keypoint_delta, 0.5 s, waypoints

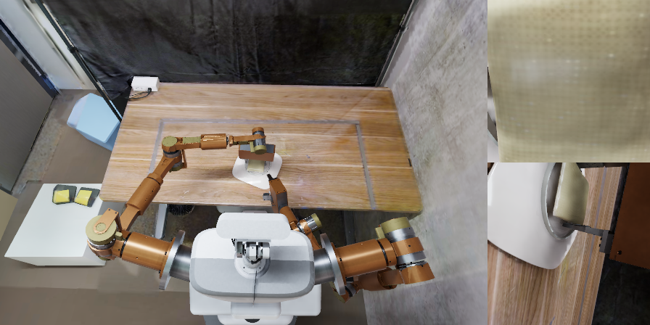R 101 1144 520, -26 47 84, -14 -88 45, 84. L 44 1210 671, 0 100 9, 99 1 -12, 84. Camera 1252, -1 88 48, 100 1 0

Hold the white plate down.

R500500500499496500499505496 L478430490504499500504501500
